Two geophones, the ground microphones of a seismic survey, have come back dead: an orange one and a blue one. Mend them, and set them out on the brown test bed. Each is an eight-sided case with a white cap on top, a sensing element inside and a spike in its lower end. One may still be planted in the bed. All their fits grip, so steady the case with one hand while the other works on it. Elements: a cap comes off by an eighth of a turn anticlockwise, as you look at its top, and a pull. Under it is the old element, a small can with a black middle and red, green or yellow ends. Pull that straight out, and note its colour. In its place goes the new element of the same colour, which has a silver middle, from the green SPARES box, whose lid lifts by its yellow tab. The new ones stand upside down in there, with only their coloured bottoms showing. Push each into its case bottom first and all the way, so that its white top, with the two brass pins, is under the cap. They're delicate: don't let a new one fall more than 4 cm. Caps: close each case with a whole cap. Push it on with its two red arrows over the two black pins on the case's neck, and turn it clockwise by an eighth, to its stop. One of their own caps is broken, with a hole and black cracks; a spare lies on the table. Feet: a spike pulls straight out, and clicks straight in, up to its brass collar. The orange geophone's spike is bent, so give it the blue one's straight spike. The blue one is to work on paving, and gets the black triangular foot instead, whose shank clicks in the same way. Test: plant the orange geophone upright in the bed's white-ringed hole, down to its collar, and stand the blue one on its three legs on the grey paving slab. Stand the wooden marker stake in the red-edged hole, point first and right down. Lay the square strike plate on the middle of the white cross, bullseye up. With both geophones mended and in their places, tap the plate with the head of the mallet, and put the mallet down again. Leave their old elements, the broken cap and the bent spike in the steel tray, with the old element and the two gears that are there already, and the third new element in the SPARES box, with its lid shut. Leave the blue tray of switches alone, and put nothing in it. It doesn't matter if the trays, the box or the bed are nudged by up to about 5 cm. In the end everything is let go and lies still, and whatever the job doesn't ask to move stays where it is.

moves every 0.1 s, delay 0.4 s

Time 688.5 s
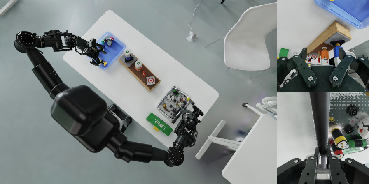C579 R590813276518590540427485566015e544725209 L443778362557582490482501402078e365686348

R505514498499499498490
R505516497498500498490
R503513497
R503510498499500500490
R503509498499499499490
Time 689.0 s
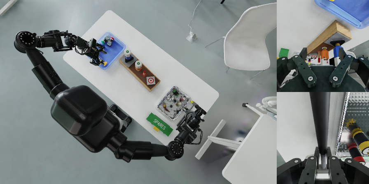C579 R598818273523592532424497565015e545727215 L443778362557582490482501402078e365686348

R503508499
R502508499499500499490
R503507498
R502507498498500500490
R502504498
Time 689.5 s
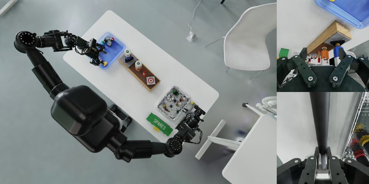C579 R599823272524592530424499564015e544731219 L443778362557582490482501402078e365686348

hold
hold
hold
R500500500500500500518
R500500500500500500518
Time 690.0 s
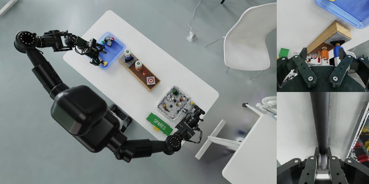C579 R600825271524593528423500564015e543732221 L443778362557582490482501402078e365686348

R500500500500500500515
hold
hold
hold
hold
R495487500501500499500
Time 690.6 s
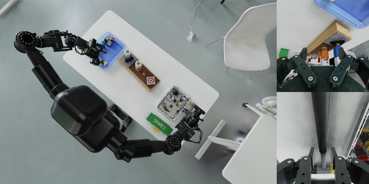C579 R600825271524593528423500564032e544731220 L443778362557582490482501402078e365686348

R490474499
R486469499501498499500
R483471501502497499500
R476474507503496498500
R472478509503495498500
R470480510503495498500
R471481510503496498500
